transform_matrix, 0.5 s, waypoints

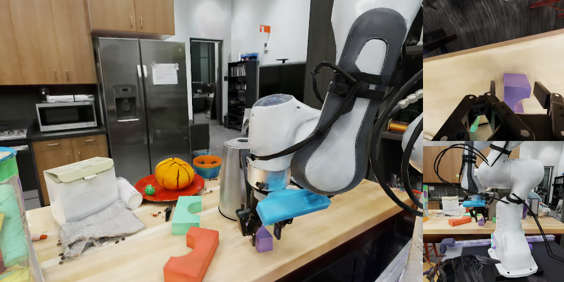R 297 106 31, 11 -12 -99, 39 92 -7, 62. Camera -25 515 408, 76 -60 -26, -62 -78 -2
matrix: -0.914 0.391 0.110 0.297 0.377 0.918 -0.125 0.106 -0.150 -0.072 -0.986 0.031; gripper: 0.062

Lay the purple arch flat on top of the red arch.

matrix: -0.916 0.388 0.104 0.298 0.376 0.919 -0.118 0.107 -0.142 -0.069 -0.988 0.021; gripper: 0.016
